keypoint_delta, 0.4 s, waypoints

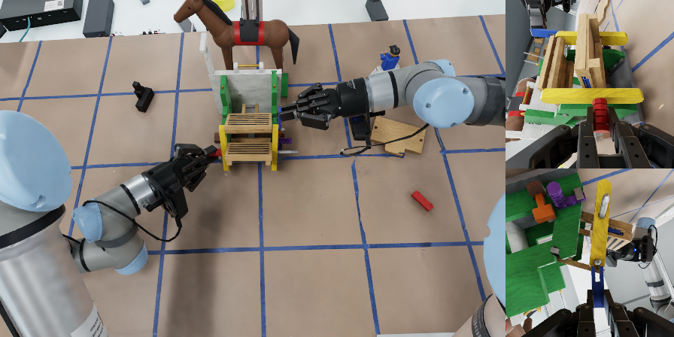R 40 599 395, -97 24 -6, -2 -31 -95, 15. L -136 701 351, 72 30 62, -1 90 -43, 20. Camera 791, -5 91 40, 100 5 0

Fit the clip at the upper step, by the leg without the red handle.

R498503499500495484500504513 L500500500500482508500518492
